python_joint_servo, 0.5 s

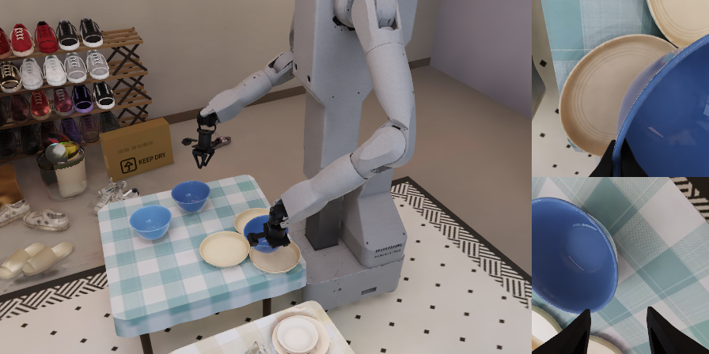R joints 1 -25 16 74 -99 -34 -44, 477 -277 162, 22 23 -95, -67 -67 -31, 44. L joints 8 48 -55 -76 87 41 -11, 349 287 124, 0 -32 -95, 3 -95 32, 4. Torso joints -240. Base. Camera 825 1534 1343, -28 -78 -56, -94 34 0
right.servo_j([0.009, -0.430, 0.288, 1.284, -1.733, -0.599, -0.772])
right.gripper.move(0.044)
left.servo_j([0.142, 0.837, -0.959, -1.327, 1.515, 0.717, -0.188])
left.gripper.move(0.004)
torso.move(-0.240)
base.move(0.000, 0.000, 0.000)

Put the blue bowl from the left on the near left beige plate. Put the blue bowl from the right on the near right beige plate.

right.servo_j([0.001, -0.453, 0.321, 1.284, -1.763, -0.577, -0.770])
right.gripper.move(0.045)
left.servo_j([0.154, 0.871, -0.990, -1.333, 1.512, 0.698, -0.154])
left.gripper.move(0.000)
